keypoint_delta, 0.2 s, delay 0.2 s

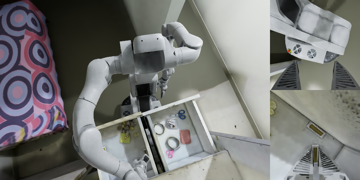R 34 1038 -306, 7 99 -8, 79 -10 -61, 16. L 249 1323 273, -9 92 -39, -43 31 84, 119. Base. Camera 1055, 0 97 23, 100 0 0

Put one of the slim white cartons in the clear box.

R498491502511499493486503512 L500500500500500501500500500 B500500500
